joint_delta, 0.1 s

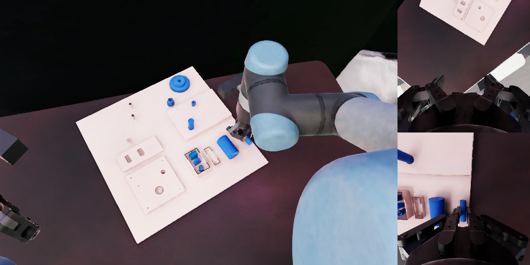R joints -191 -74 120 -136 -90 -32, 503 -212 37, -1 0 -100, 35 -93 -1, 13. L joints -204 -116 117 -89 -91 19, 328 248 289, -3 0 -100, -68 -74 2, 85. Camera 154 2 753, 47 -11 -88, -23 -97 0

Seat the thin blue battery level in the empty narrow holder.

R501475487536500500487
